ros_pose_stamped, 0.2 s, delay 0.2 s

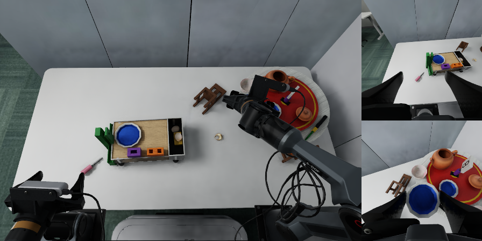R 352 -217 207, 61 -23 -75, -35 -93 0, 78. L 107 303 266, 84 -2 -54, -5 -100 -4, 100. Camera 2 12 837, 41 -2 -91, -1 -100 1
right_pose: {position: {x: 0.3519, y: -0.2169, z: 0.2066}, orientation: {x: 0.921, y: -0.169, z: 0.345, w: 0.064}}
right_gripper: {position: 0.0779}
left_pose: {position: {x: 0.1072, y: 0.3030, z: 0.2664}, orientation: {x: -0.876, y: 0.029, z: -0.482, w: 0.005}}
left_gripper: {position: 0.0998}

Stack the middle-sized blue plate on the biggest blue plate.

right_pose: {position: {x: 0.3321, y: -0.0879, z: 0.2068}, orientation: {x: 0.936, y: -0.001, z: 0.353, w: 0.001}}
right_gripper: {position: 0.0737}
left_pose: {position: {x: 0.1072, y: 0.3028, z: 0.2665}, orientation: {x: -0.876, y: 0.029, z: -0.482, w: 0.005}}
